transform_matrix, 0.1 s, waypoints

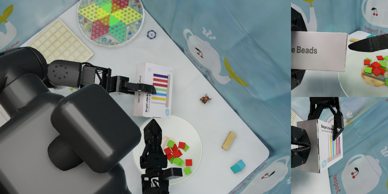R 213 -34 175, 62 77 -15, 57 -57 -59, 0. L 277 52 184, 58 -57 -58, -40 42 -81, 58. Camera 124 -100 1465, 10 12 -99, 77 -64 0
right matrix: 0.539 0.570 0.620 0.213 -0.279 -0.574 0.770 -0.034 0.795 -0.588 -0.150 0.175; gripper: 0.000
left matrix: -0.710 -0.399 0.581 0.277 -0.704 0.424 -0.569 0.052 -0.019 -0.813 -0.582 0.184; gripper: 0.058

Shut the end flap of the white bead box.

right matrix: 0.537 0.575 0.617 0.205 -0.280 -0.569 0.774 -0.037 0.796 -0.588 -0.145 0.177
left matrix: -0.712 -0.400 0.577 0.275 -0.702 0.422 -0.574 0.050 -0.014 -0.814 -0.581 0.185; gripper: 0.017
